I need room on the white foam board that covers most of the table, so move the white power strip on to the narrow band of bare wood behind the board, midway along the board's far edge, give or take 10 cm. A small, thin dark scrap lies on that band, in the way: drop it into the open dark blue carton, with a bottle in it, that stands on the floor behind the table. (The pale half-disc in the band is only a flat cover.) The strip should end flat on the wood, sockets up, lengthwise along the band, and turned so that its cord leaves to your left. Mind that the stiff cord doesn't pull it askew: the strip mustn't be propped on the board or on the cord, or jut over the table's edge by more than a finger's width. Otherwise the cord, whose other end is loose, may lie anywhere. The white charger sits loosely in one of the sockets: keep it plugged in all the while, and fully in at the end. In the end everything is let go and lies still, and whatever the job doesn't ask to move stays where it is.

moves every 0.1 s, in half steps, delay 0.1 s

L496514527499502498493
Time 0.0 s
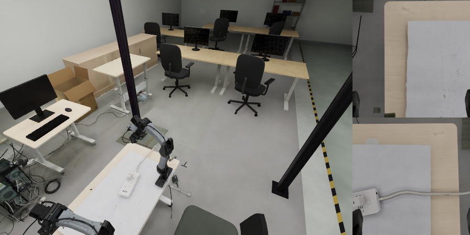C538 R414754508456587521542500591098 L340757349460589521545499590098

L495526553498504496493
L491538575497506495500
L485530556
L478530553497496499492
L479528557498496501492
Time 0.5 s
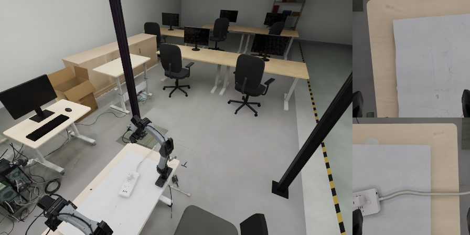C538 R414754508456587521542500591098 L340762359465591521551499586090

L480534572497498499495
L481528558
L480530556499496498492
L480530561497496499492
L480536572497498499500
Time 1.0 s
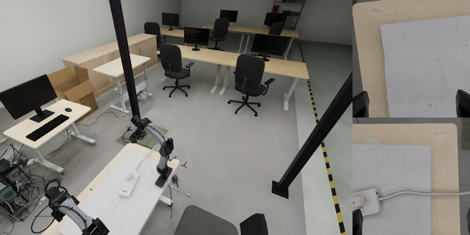C538 R414754508456587521542500591098 L338768371468593520553500584079

L484528559
L481524558500496500492
L481520562501498502492
L477528576500500500500
L482520564
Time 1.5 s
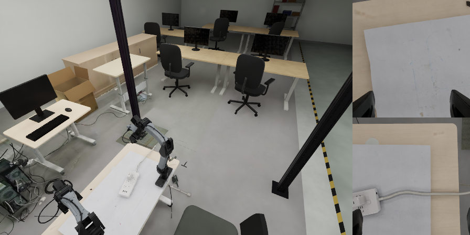C538 R414754508456587521542500591098 L337777384473594518556500583070

L480516563501498502493
L480516568501498502493
L478520582499500503500
L484520563
L485522560498500501492
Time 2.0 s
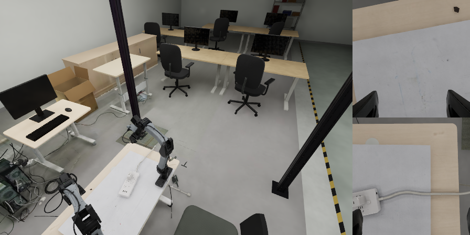C538 R414754508456587521542500591098 L335783398476595518560500580064

L484520563500500500492
L481524578500502500495
L488524561
L490528562496500497492
L489526563496500497492
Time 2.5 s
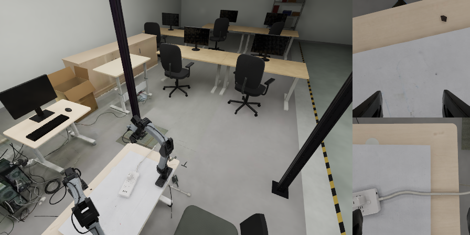C538 R414754508456587521542500591098 L333790411478596517563500578054

L486530576496502497500
L495530553495502496500
L500538546493502495491
L498542547492502493491
L493548563493502492495
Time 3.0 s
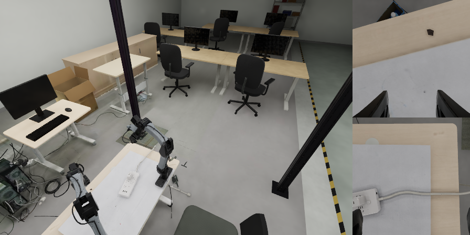C538 R414754508456587521542500591098 L330796424480596517565500576043

L500544546493502492500
L505558531492500493500
L505564522493498492500
L497568531
L495560532
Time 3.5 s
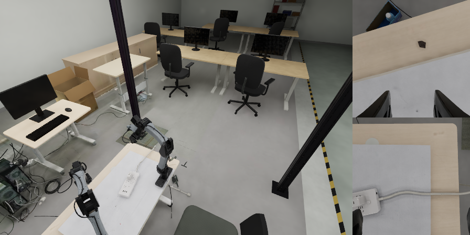C538 R414754508456587521542500591098 L329806432483597514567501574041

L495556528
L494544523
L495542521
L497548515
L499548512
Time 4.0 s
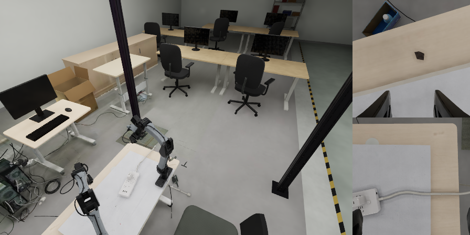C538 R414754508456587521542500591098 L327815436482597515567501574041

L501544511
L502540508
L502538508
L502538508
L504540507
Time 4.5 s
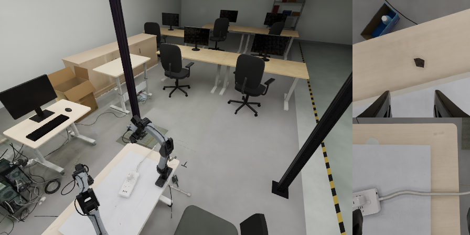C538 R414754508456587521542500591098 L326819437482597516567500574041

L506536503
L508530502
L507524501
L506520503
L507522501
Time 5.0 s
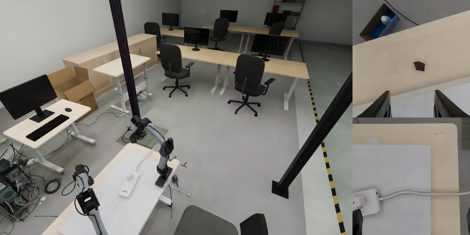C538 R414754508456587521542500591098 L326821438482597516567500574041

L507520501
L507520501
L507520501
L507520501
L507520501
L507520501
L507520501
L507520501
L507520501
L507518501
L507510501
L504502503
L503498501
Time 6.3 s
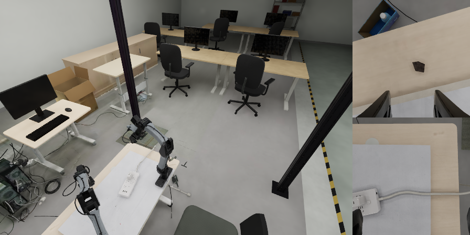C538 R414754508456587521542500591098 L326824438483598514566501575041

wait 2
L499512510
L496528518
L494538523
L494538522
L493520517
L491508516
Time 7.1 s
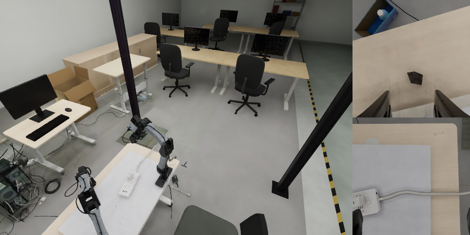C538 R414754508456587521542500591098 L327832440485598512566501575041

L492504515505500504500
L491506514505500504500
L492504511
L495508507
L496512505
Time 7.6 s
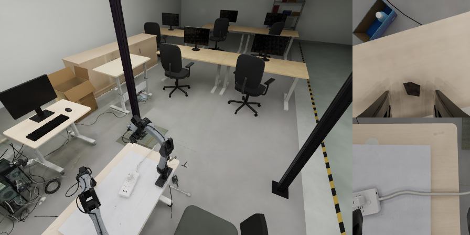C538 R414754508456587521542500591098 L326834441484598513566501575041

L497516504
L500520500
L500516500
L499512498
L499508498
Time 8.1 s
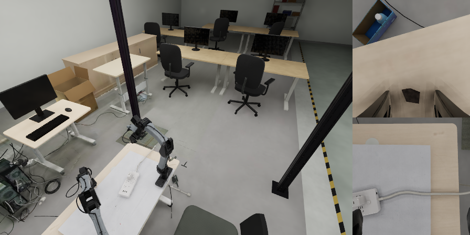C538 R414754508456587521542500591098 L326836442484598514566500575041

L500508500
L499508498
L499508498
L500508500
L500508500
L499508498
L499508498
L499508498
L499508498
L500508500
L500506500
L500504500
L500504500500500500495
L500504500500500500495
L500504500500500500494
L501504497500500500494
L501504497500500500494
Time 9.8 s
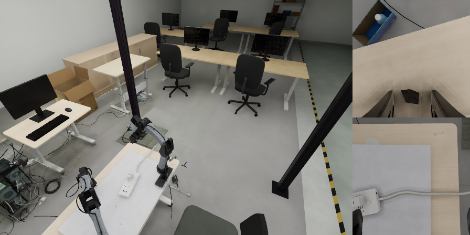C538 R414754508456587521542500591098 L326836442483597515566500575034

L501504497497500499494
L501504497497500499494
L503504496497500499494
L503504496497500499494
L503504496497500499494
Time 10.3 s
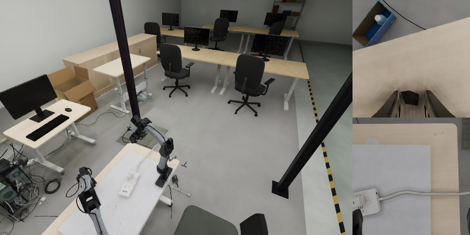C538 R414754508456587521542500591098 L325836442483597515566500575024

L502504495497500499494
L503504496497500499494
L503504496497500499494
L503504496499500498494
L503504496499500498495
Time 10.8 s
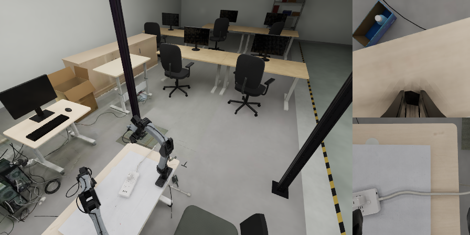C538 R414754508456587521542500591098 L325836442483597515566500575014

L503504496499500498495
L503504496497500499495
L503504496497500499507
L503504496
L503504496
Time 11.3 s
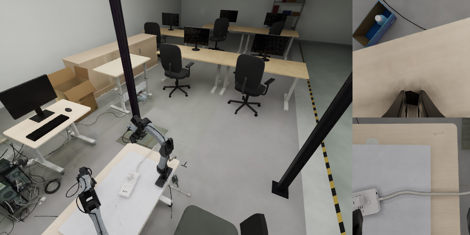C538 R414754508456587521542500591098 L325836442483597515566500575014

L503504496
L503504496
L503504496
L503504496
L503504496
L503504496
L503504496
L503504496
L503504496
L503504496
L503504496
L503472496505500504500
L501438497512502509500
L489408492520502516500
L470376496528502523500
L435374501532500530500
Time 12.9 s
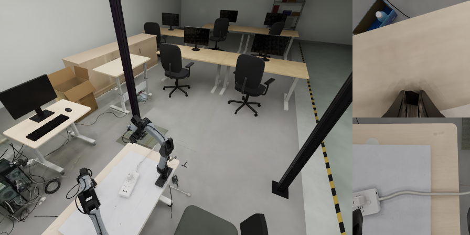C538 R414754508456587521542500591098 L328835439483597515566500575014

L406384503532498535500
L389410492527494533500
L387438477519494531500
L393446474516494530500
L395444477516496530500
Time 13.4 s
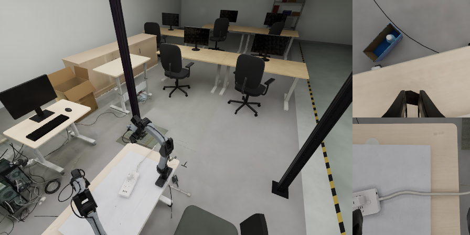C538 R414754508456587521542500591098 L314825436471592526563498577014

L394440480517496532500
L391440479515496533500
L392444477514494531500
L391450475514494531500
L389454476513494532500
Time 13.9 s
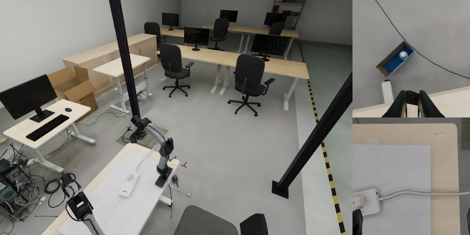C538 R414754508456587521542500591098 L297823430460587530559500581014

L388458479513494532500
L388462479512494530500
L387460477512494530507
L387456477513494532500
L386454475513494532500
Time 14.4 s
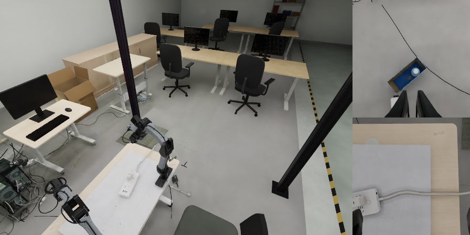C538 R414754508456587521542500591098 L280822423450581531554502584010

L500500500500500500507
L500500500500500500500
L512498505
L497478506503502505507
L483482493503500505500
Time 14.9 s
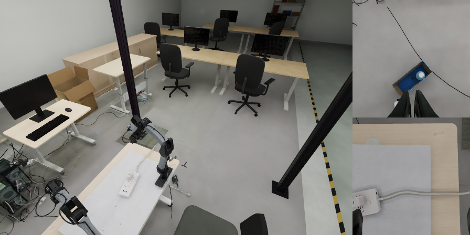C538 R414754508456587521542500591098 L276825421448580530553502585007

L473490483500498504500
L469496476500498504507
L465498473498498505500
L466496475
L472486486499502507507
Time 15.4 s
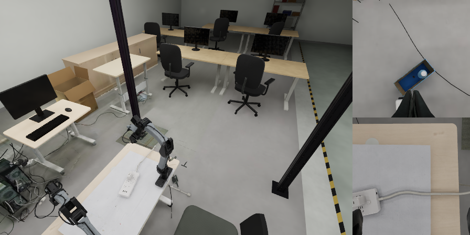C538 R414754508456587521542500591098 L275828418449581528551503586003

L475482491499502507500
L474480494500502509500
L473482492499502507507
L472486486499502507500
L472486486499502507500
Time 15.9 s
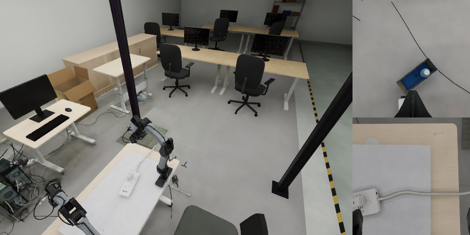C538 R414754508456587521542500591098 L273830416449582527551504586000

L475482488501502506500
L478478494502502508500
L481476499502502508500
L482476501502502508500
L482476501502502508500
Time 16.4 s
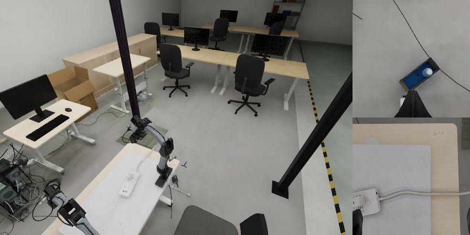C538 R414754508456587521542500591098 L272831414449582526551504586000

L482476501502502508500
L482476501502502508500
L482476501502502508500
L483478502502502508500
L487482500503502505500
L491488500
L494492501
L494492501
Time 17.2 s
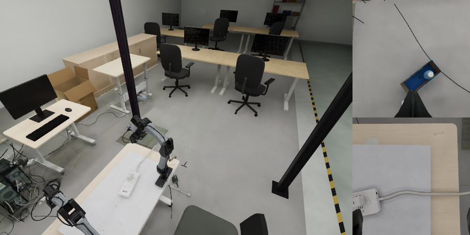C538 R414754508456587521542500591098 L271829414448581526551505586000

L494492501
L494492501
L495492503
L495492503
L495492503
L495492503
L496492505
L495492503
R497510486497486504500 L504466491502498504514
R492520473496474509500 L514440479504498503512
R492520468496470509500 L518434474504498503507
R489510467496466514500 L521402471507498505516
R485504467498464517500 L521378471509496509516
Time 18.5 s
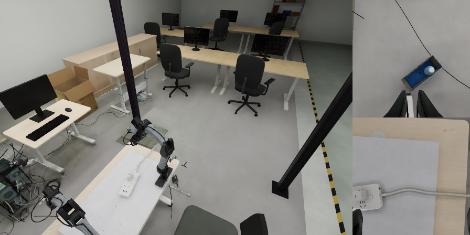C538 R414759505454588514534503594098 L272828411450583525551505586015

R484510463496462518500 L528374467509496509509
R485512460496460518500 L533378464510496506516
R485510460496458518500 L537390459508496502516
R485508460497458520500 L542402455506496499509
R484510458496458518500 L546410450505496497514
